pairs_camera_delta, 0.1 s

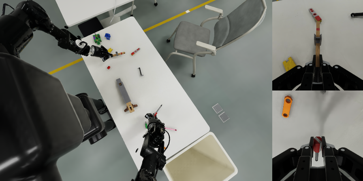R 127 178 763, 17 -21 96, -80 -60 1, 17. L -203 -285 882, 66 -3 75, 26 95 -19, 10. Camera 846, 0 -23 -97

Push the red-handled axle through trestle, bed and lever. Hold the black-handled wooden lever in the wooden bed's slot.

R: position x=-31 y=+5 z=-11 rotation rx=+4.4 ry=-1.8 rz=+2.5 grip=-15 | L: position x=-1 y=+7 z=-9 rotation rx=+2.3 ry=+2.6 rz=+4.9 grip=-10
